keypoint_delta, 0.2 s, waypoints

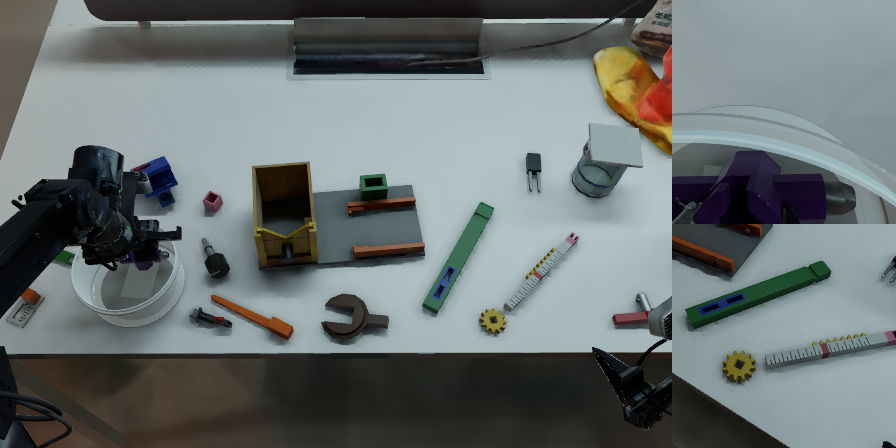R 332 648 237, -42 57 71, 86 0 51, 88. L -308 801 431, -1 96 27, 100 -1 6, 28. Camera 852, 0 86 51, 100 0 0

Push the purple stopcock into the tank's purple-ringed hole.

R500500500496500498504500502 L501460499472499498528499501
